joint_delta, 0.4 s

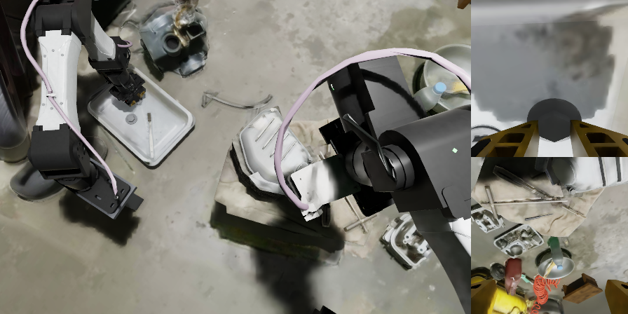R joints 50 94 97 -83 13 -99, 237 -110 591, 29 -1 -96, 51 85 14, 78. L joints 36 174 87 -3 3 -45, 289 531 29, 2 -3 -100, 99 -17 2, 21. Camera 39 -24 1064, 23 14 -96, 52 -85 0

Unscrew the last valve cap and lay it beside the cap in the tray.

R500500502499500500500 L500524518500482491479
